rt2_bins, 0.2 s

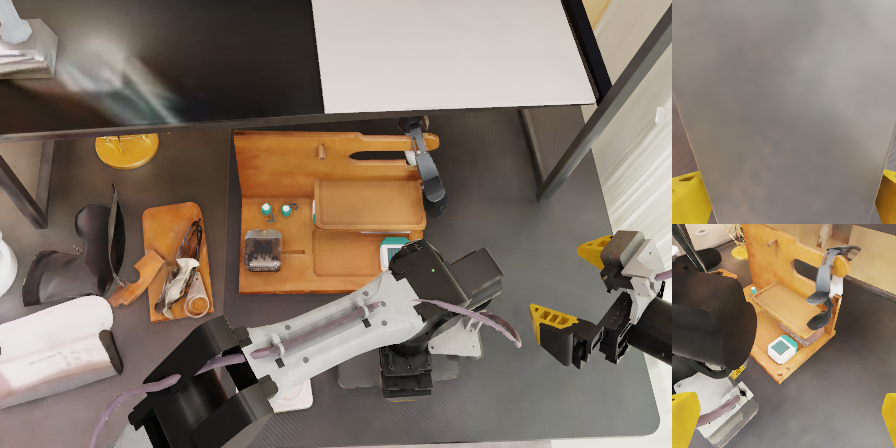R 242 -309 236, 64 64 -42, 71 -71 -1, 94. L 218 -150 41, -1 -3 -100, -100 -3 1, 78. Camera -2 0 889, 44 -8 -90, -4 -100 7

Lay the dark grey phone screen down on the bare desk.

0 128 128 128 128 128 128 1 128 127 121 130 128 128 87
